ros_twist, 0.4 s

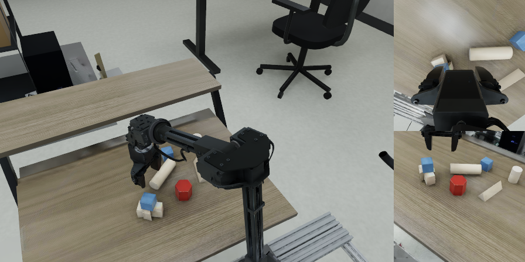R 320 102 100, 1 0 -100, 59 -81 0, 56. Camera -143 193 668, 66 -32 -68, -42 -91 1

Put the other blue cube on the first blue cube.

twist: {linear: {x: 0.114, y: -0.084, z: -0.027}, angular: {x: 0.00, y: -0.02, z: -0.63}}
gripper: {position: 0.056}
